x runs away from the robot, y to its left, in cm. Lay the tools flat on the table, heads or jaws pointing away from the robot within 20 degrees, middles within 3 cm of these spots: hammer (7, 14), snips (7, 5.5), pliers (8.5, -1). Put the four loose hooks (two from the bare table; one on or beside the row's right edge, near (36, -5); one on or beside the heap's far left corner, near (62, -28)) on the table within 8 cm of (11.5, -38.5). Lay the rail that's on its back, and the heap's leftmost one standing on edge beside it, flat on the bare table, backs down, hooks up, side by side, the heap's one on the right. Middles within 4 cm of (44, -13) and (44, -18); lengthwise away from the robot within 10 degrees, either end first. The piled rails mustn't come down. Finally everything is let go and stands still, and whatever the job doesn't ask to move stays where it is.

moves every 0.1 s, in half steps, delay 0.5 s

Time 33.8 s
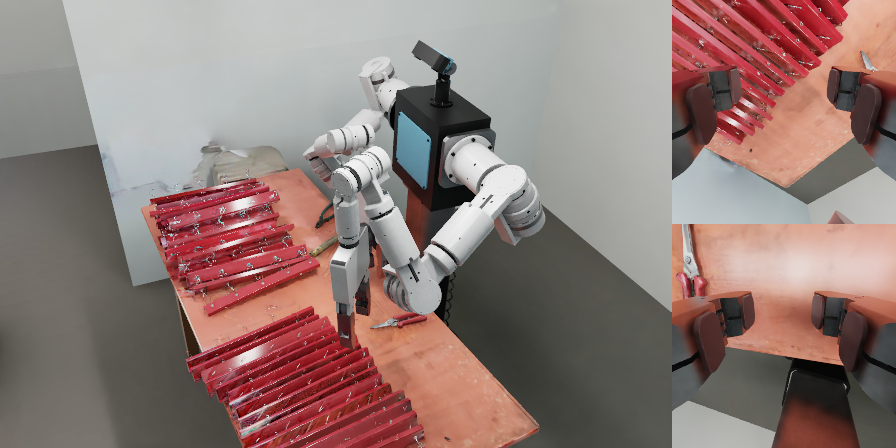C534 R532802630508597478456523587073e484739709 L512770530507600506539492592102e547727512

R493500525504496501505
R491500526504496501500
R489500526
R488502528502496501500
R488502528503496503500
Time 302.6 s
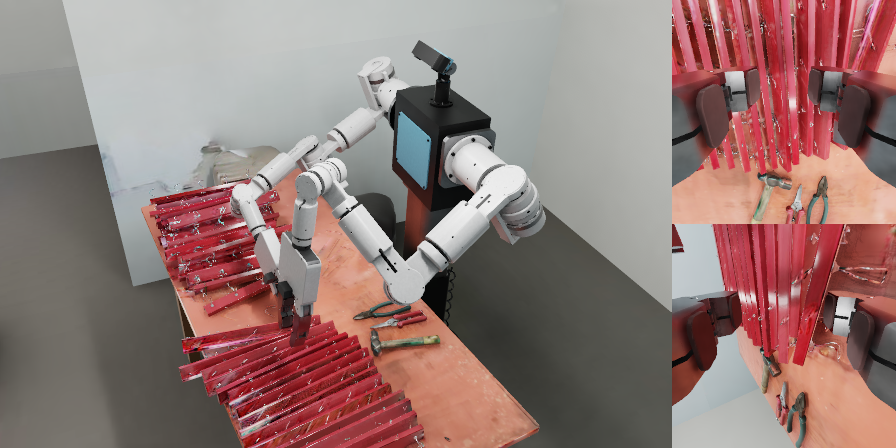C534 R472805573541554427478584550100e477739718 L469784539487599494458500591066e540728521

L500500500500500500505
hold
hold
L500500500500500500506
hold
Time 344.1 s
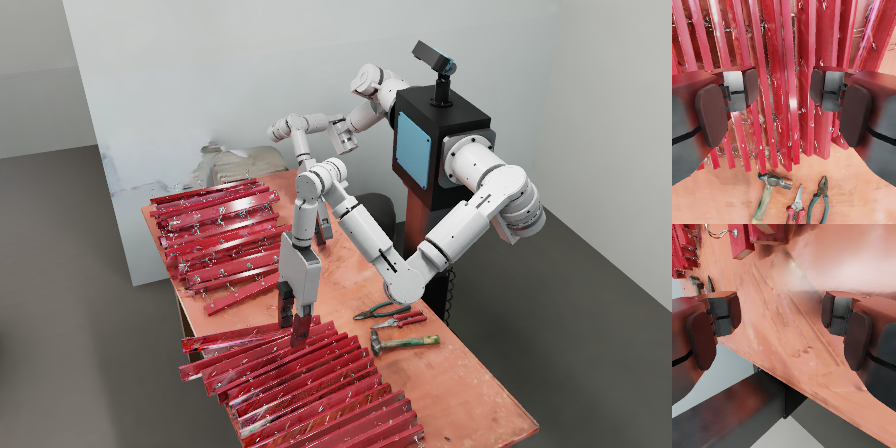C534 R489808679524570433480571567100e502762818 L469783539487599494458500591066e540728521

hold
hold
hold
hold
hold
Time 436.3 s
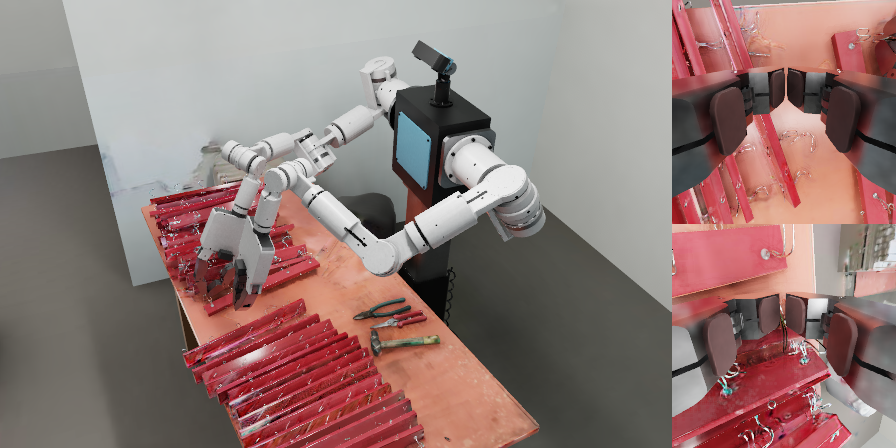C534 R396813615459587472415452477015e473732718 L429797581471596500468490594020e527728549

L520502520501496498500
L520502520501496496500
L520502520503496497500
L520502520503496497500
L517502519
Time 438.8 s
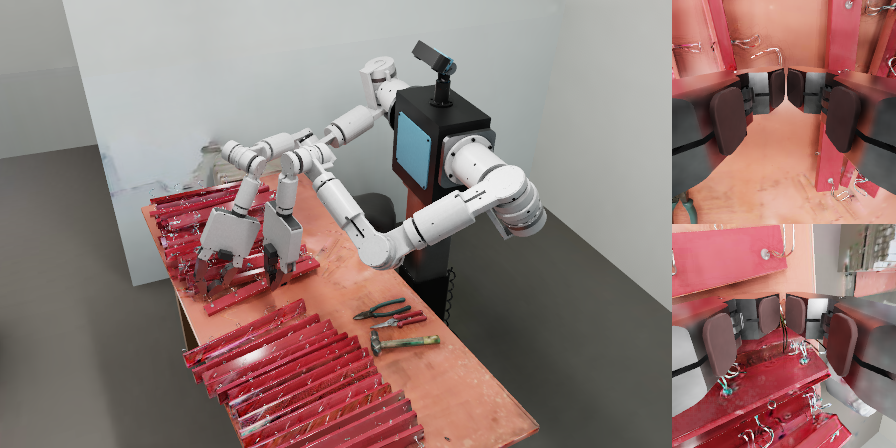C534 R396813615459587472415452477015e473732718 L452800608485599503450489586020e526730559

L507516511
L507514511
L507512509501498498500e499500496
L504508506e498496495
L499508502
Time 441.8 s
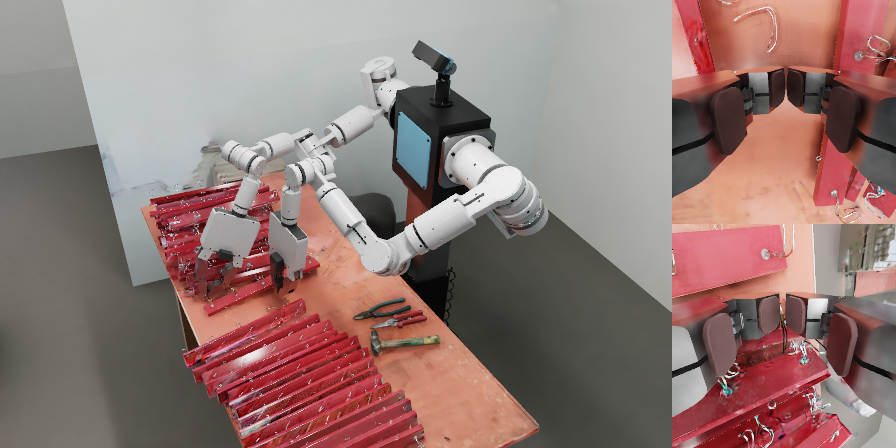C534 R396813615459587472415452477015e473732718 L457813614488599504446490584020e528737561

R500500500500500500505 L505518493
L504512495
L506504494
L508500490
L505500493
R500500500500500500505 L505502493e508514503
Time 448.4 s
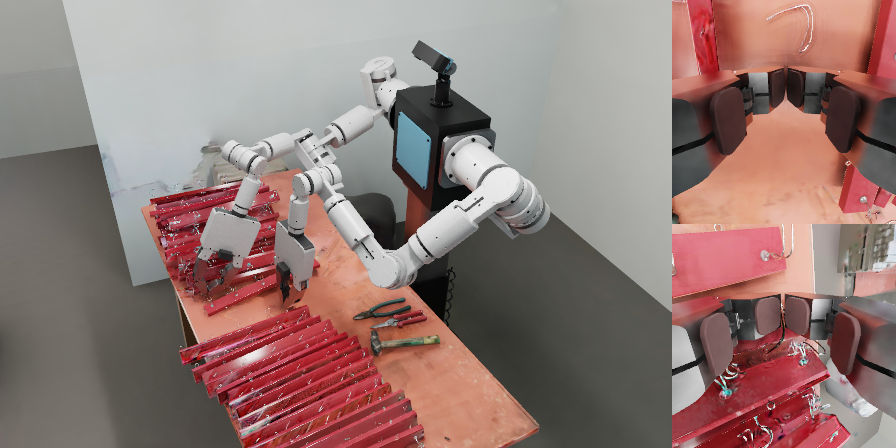C534 R396813615459587472415452477010e473732718 L462816606487599504447490584020e532745556

hold
R500500500500500500505
hold
hold
R500500500500500500505
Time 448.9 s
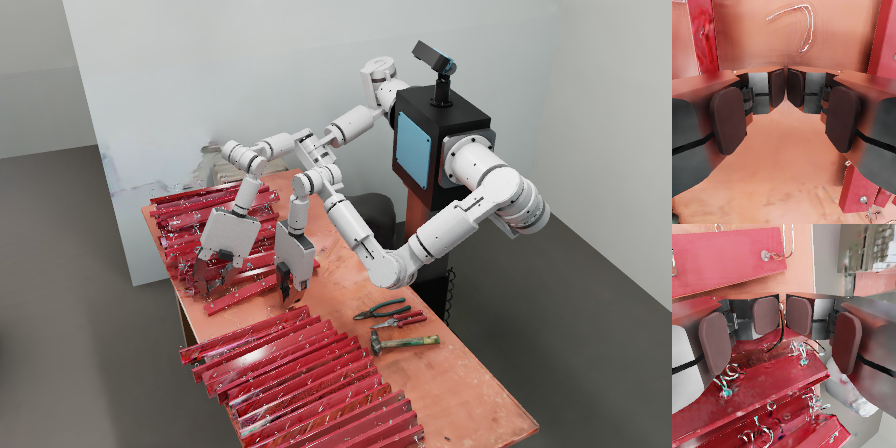C534 R396813614459587472415452477010e473732718 L462816606487599504447490584020e532745556

hold
hold
R500500500500500500505
hold
hold
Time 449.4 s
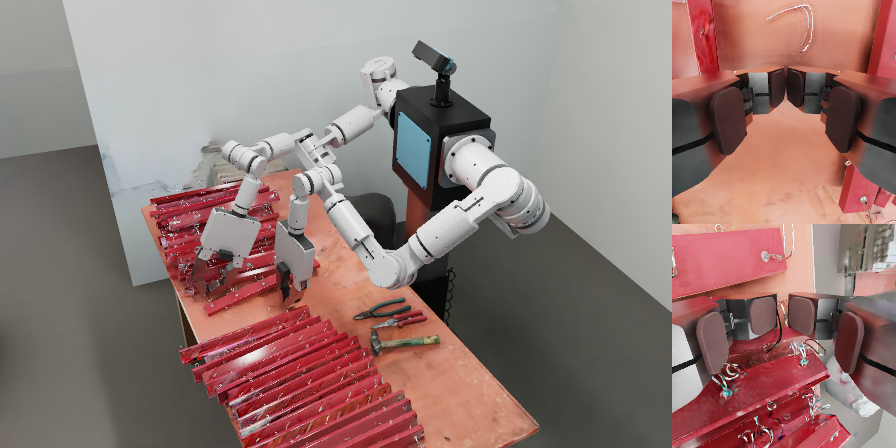C534 R396813614459587472415452477011e473732718 L462816606487599504447490584020e532745556

R500500500500500500505
hold
hold
R500500500500500500505
hold
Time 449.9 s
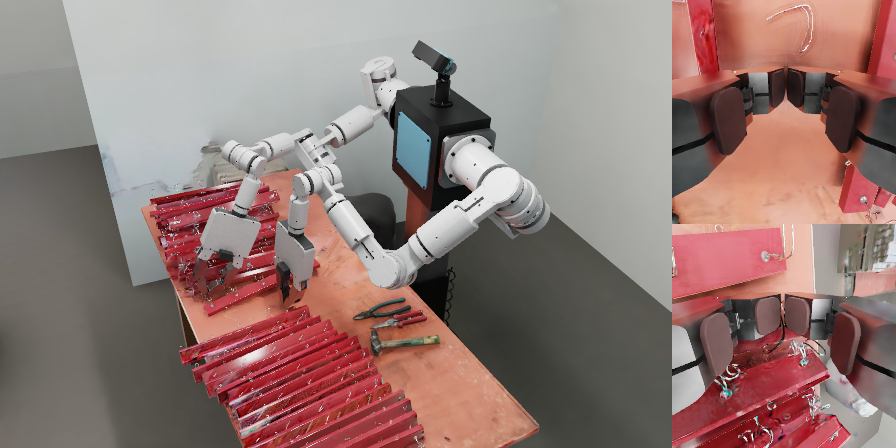C534 R396813614459587472415452477010e473732718 L462816606487599504447490584020e532745556

hold
R500500500500500500505
hold
hold
R500500500500500500505
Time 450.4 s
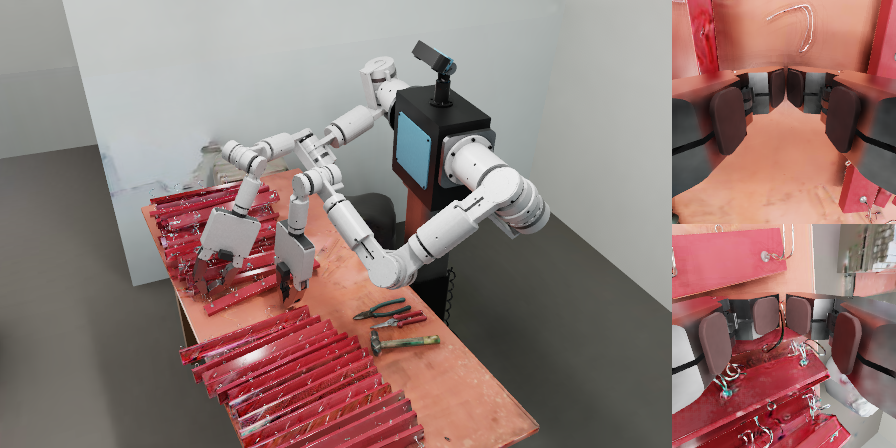C534 R396813614459587472415452477010e473732718 L462816606487599504447490584020e532745556

hold
hold
R500500500500500500505
hold
hold
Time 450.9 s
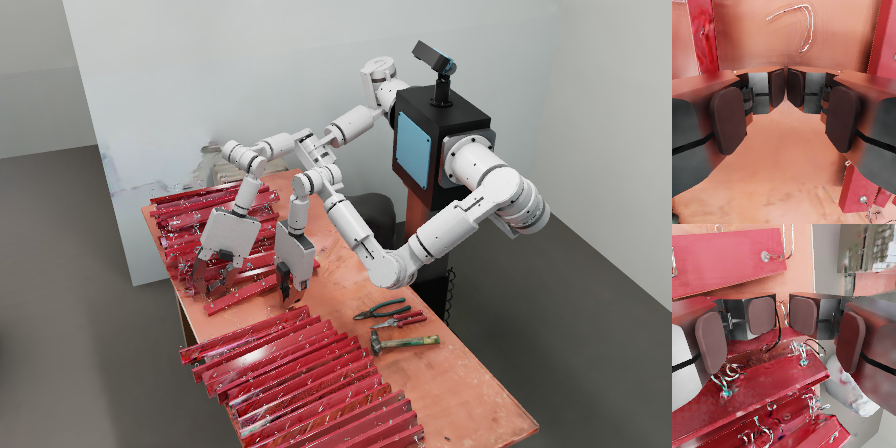C534 R396813614459587472415452477011e473732718 L462816606487599504447490584020e532745556

R500500500500500500505
hold
hold
R500500500500500500505
hold
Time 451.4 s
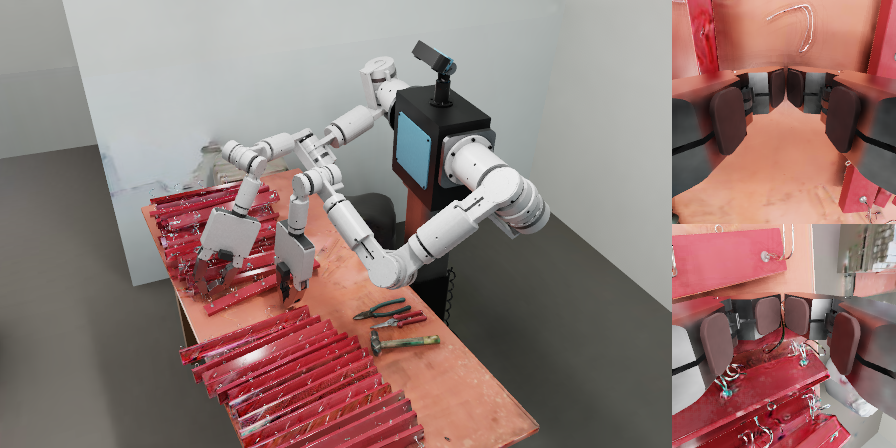C534 R396813614459587472415452477010e473732718 L462816606487599504447490584020e532745556

hold
R500500500500500500505
hold
hold
R500500500500500500505
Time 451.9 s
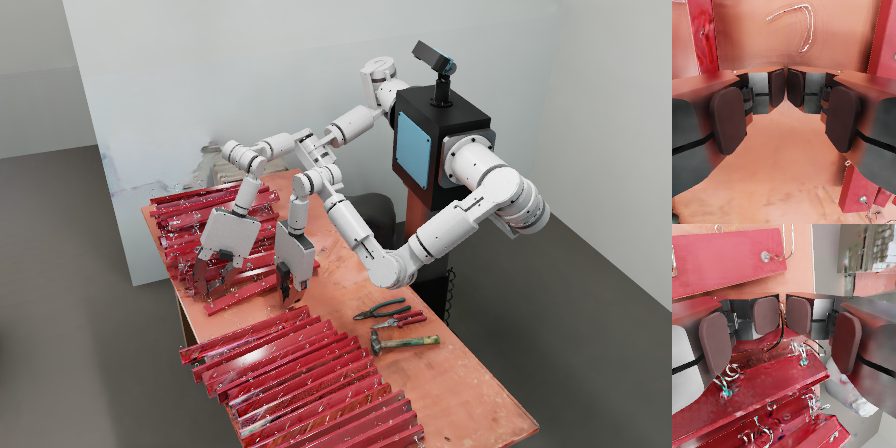C534 R396813614459587472415452477010e473732718 L462816606487599504447490584020e532745556

hold
hold
R500500500500500500505
hold
hold
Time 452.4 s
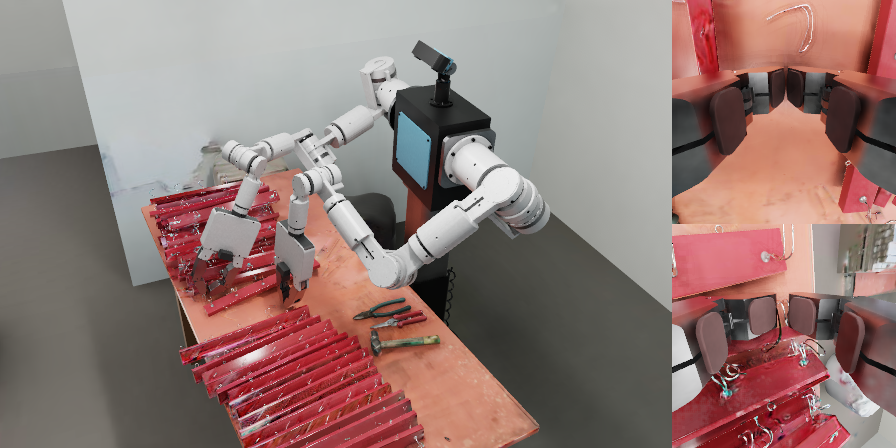C534 R396813614459587472415452477011e473732718 L462816606487599504447490584020e532745556

R500500500500500500505
hold
hold
R500500500500500500505
hold
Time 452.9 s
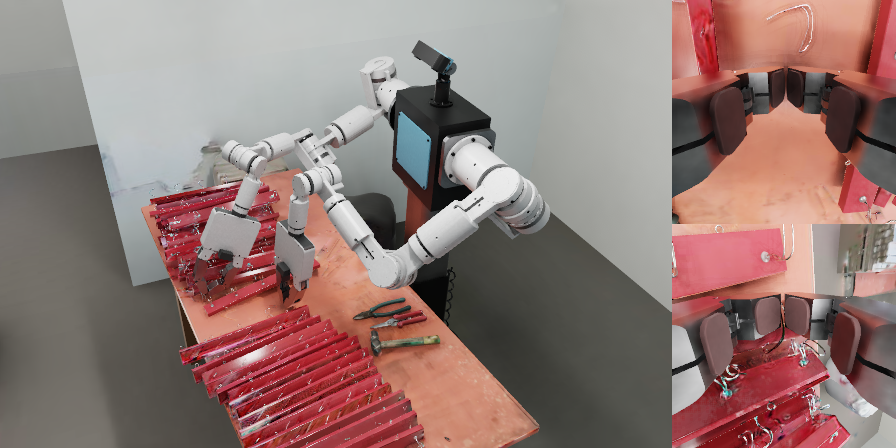C534 R396813614459587472415452477010e473732718 L462816606487599504447490584020e532745556

hold
hold
R500500500 L497488503
R501498498 L496478505
R501496498 L494472506500502500500
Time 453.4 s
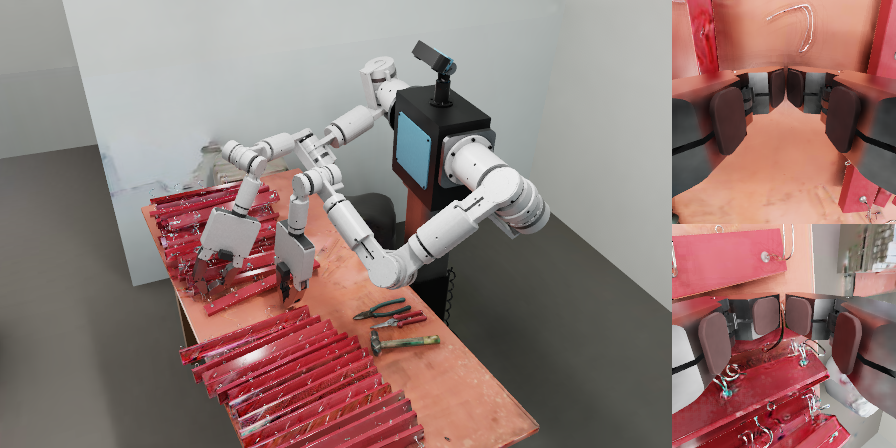C534 R396813614459587472415452477010e473732718 L462816606487599504447490584020e532745556

L494472506
L497472501498502499514
R500498500 L501472496498502499514
R502498501 L499472496
L500472494
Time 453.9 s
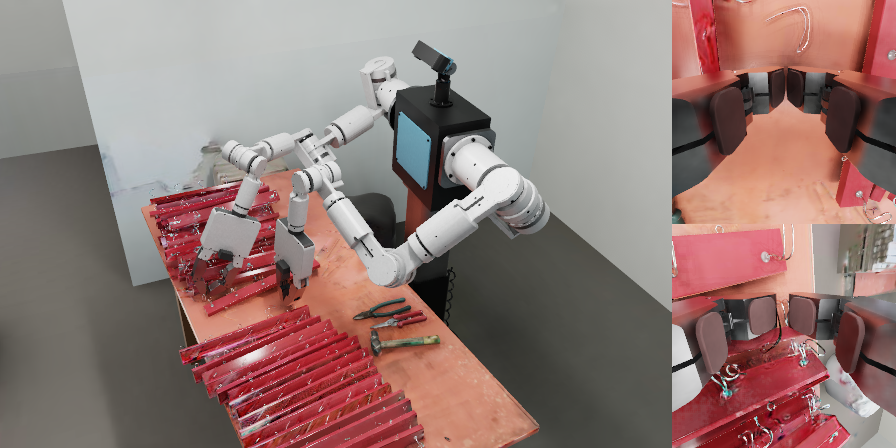C534 R396813614459587472415452477010e473732718 L461814607487599504447490584020e532743556

R501498498 L500470494
R501496498 L500470494497502501507
L499472496e491474488
L501480498e492476487
R503496499 L502486484500500500518
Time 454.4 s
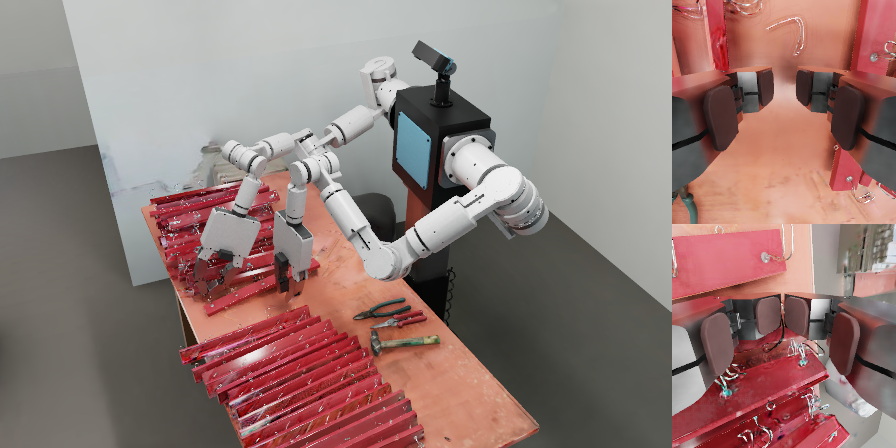C534 R396812614459587472416452476011e473732718 L461807606488599503447491585030e529738557

R504492499 L506488477500502500510
R505492498 L507488475
R505492498 L505490474
R505492498 L505490474498502499500
R503490497 L505490474
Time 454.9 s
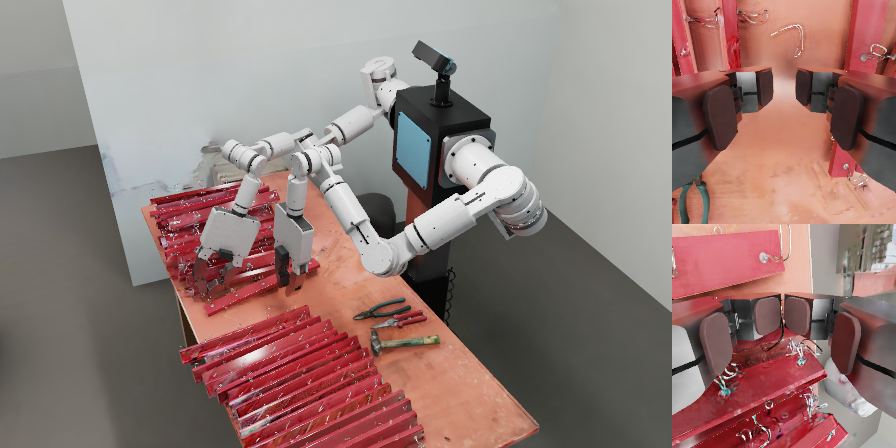C534 R396812614459587472416452477010e473732718 L462801605488599503449492585038e527734555

R500500500 L500500500500500500507
R500500500 L500500500
L501498496
L499498496500500500505
hold
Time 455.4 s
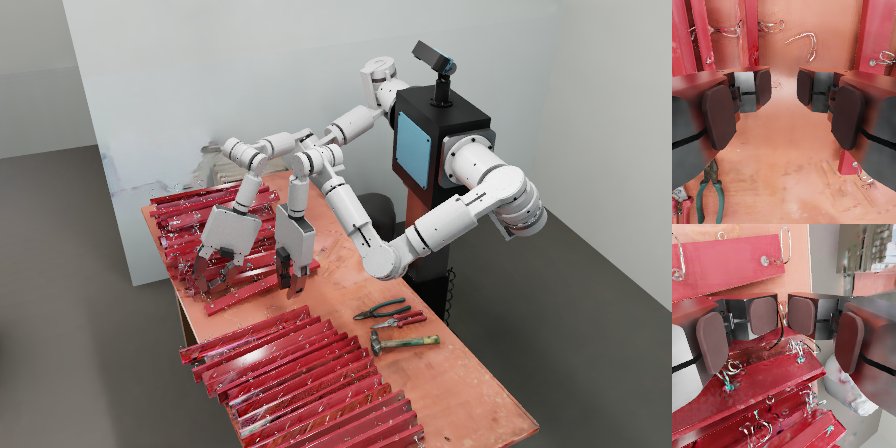C534 R396810614459587472415452477009e473732717 L463798598488599502450492586042e528733551

hold
L500500500500500500505
R500500500500500500505
hold
L500500500500500500505
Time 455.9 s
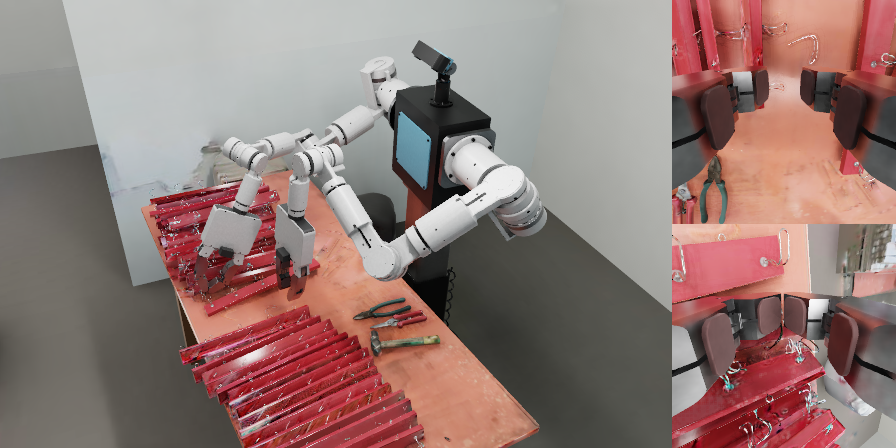C534 R397810614459587472415452477010e473732717 L463797598488599502450492586042e528733551

R500500500500500500505
hold
hold
R500500500500500500505
hold
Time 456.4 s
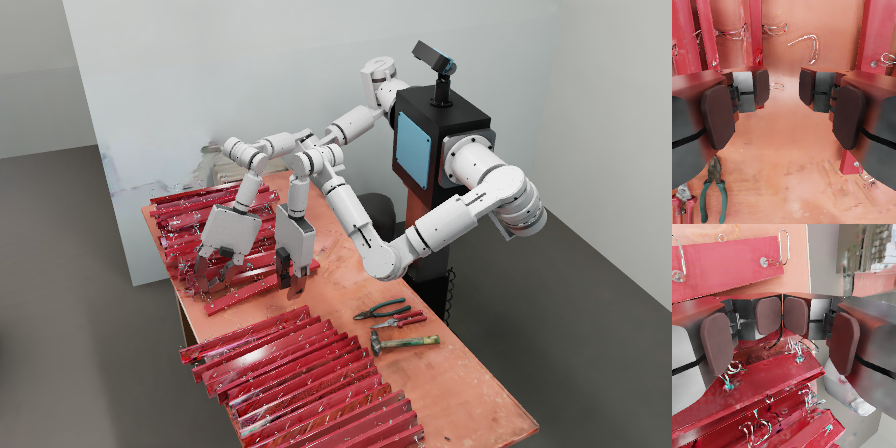C534 R397810614459587472415452477010e473732717 L463797598488599502450492586045e528733551

hold
R500500500500500500505 L499500502500500500505
hold
hold
R500500500500500500505 L500500500500500500506
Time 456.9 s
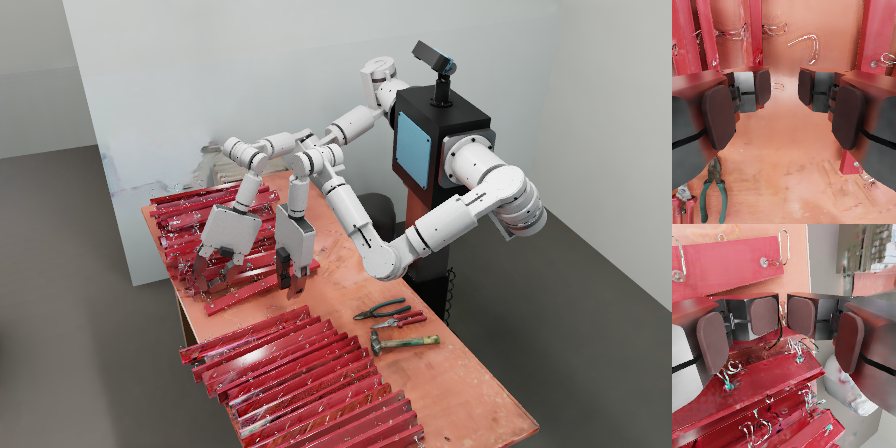C534 R397810614459587472415452477008e473732717 L463797598488599502450492586041e528733551

hold
hold
L500500500500500500507
hold
hold
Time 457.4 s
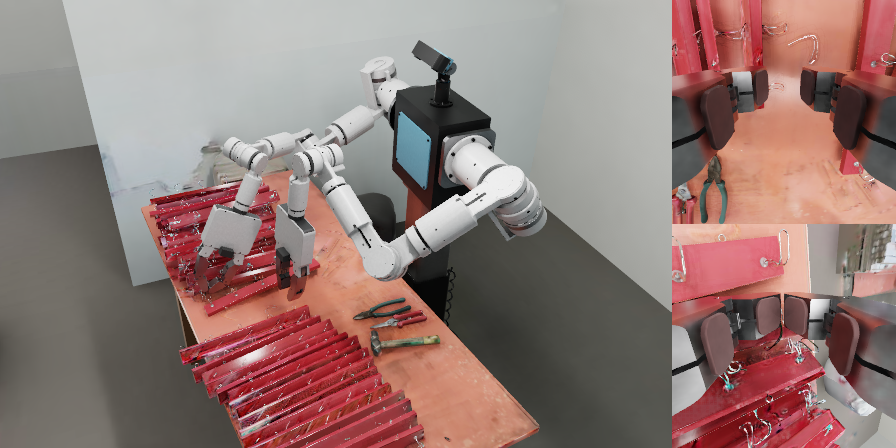C534 R397810614459587472415452477010e473732717 L463797598488599502450492586044e528733551

L500500500500500500507
hold
hold
L500500500500500500507
hold
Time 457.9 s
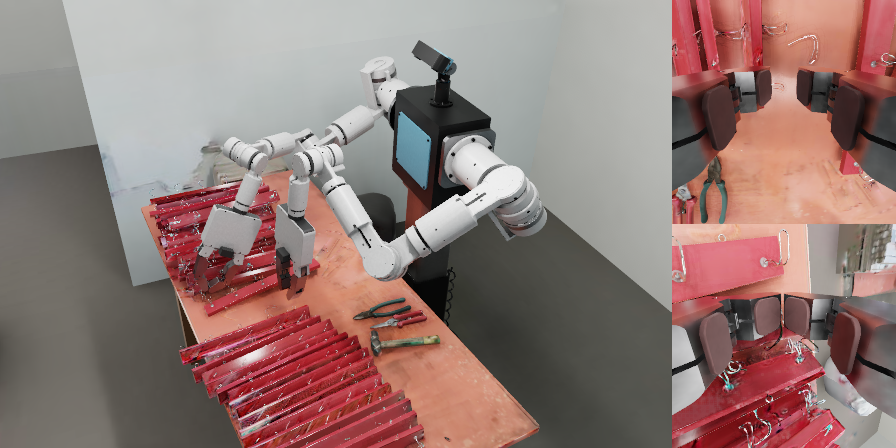C534 R397810614459587472415452477010e473732717 L463797598488599502450492586042e528733551

hold
L500500500500500500506
hold
hold
L500500500500500500505
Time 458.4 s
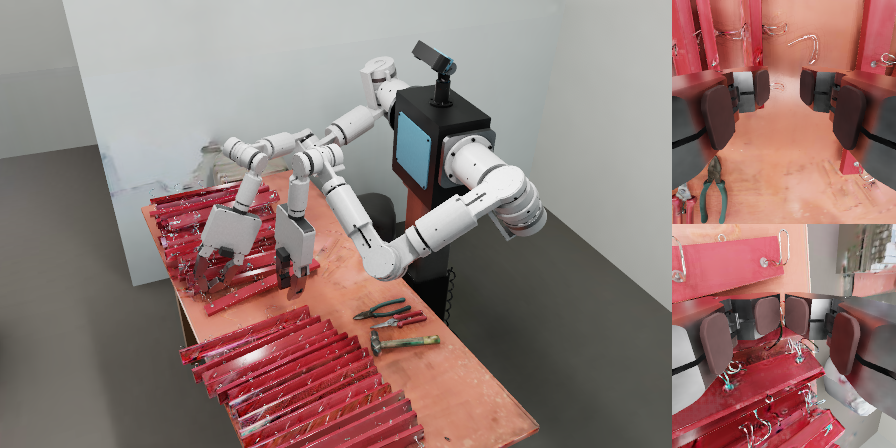C534 R397810614459587472415452477009e473732717 L463797598488599502450492586041e528733551

hold
hold
hold
hold
hold
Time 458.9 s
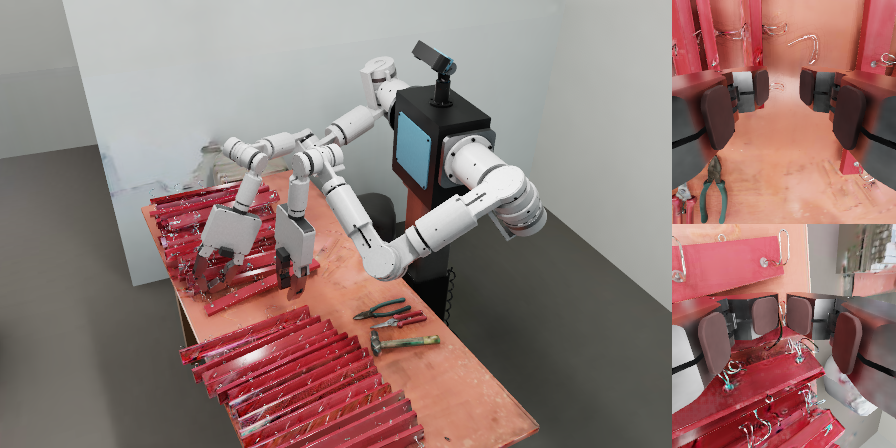C534 R397810614459587472415452477011e473732717 L463797598488599502450492586045e528733551

R500500500500500500505
L500500500500500500505
hold
R500500500500500500505
L500500500500500500506
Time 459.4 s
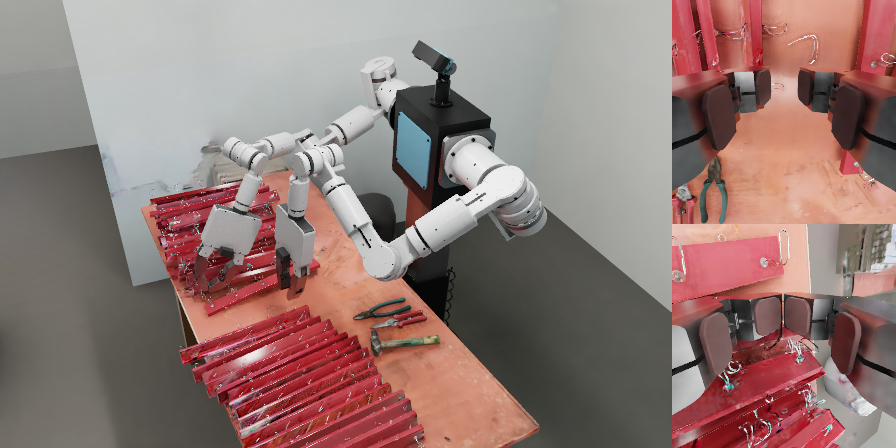C534 R397810614459587472415452477009e473732717 L463797598488599502450492586040e528733551

hold
R500500500500500500505
L500500500500500500507
hold
hold
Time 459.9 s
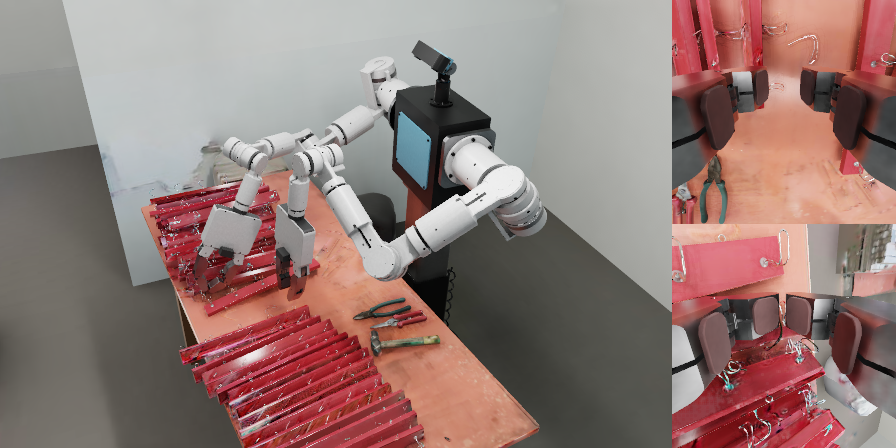C534 R397810614459587472415452477009e473732717 L463797598488599502450492586044e528733551

L501500498500500500506
hold
R500500500500500500505
L500500500500500500507
hold
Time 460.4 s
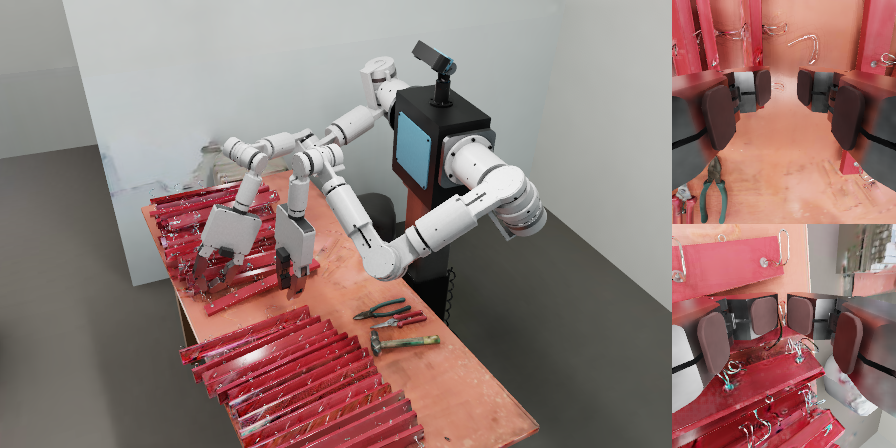C534 R397810614459587472415452477011e473732717 L463797598488599502450492586043e528733551

hold
L500500500500500500507
hold
hold
L500500500500500500507
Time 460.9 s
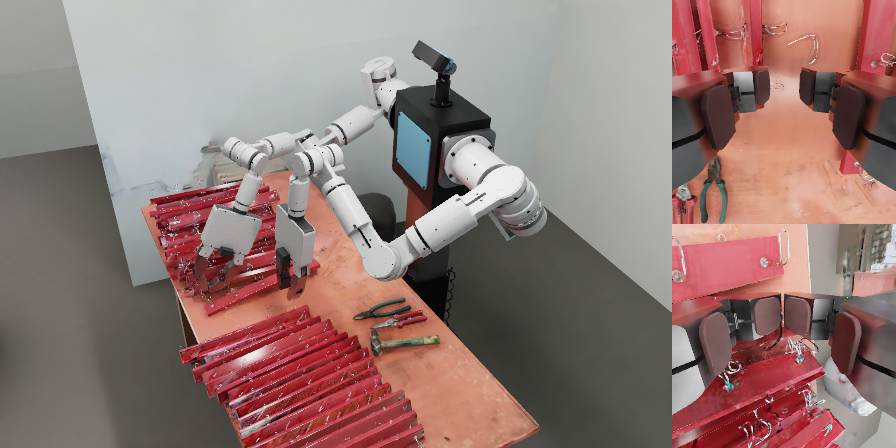C534 R397810614459587472415452477009e473732717 L463797598488599502450492586041e528733551

hold
hold
L500500500500500500506
hold
hold
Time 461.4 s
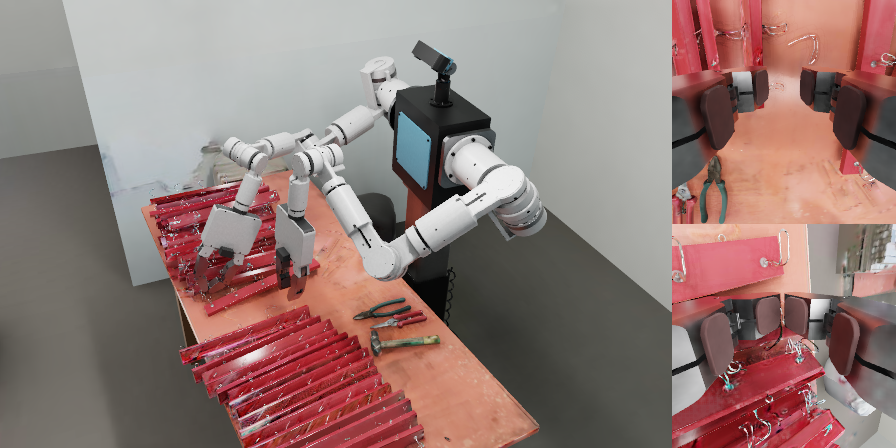C534 R397810614459587472415452477008e473732717 L463797598488599502450492586045e528733551

L500500500500500500505
hold
hold
R500500500500500500505
hold
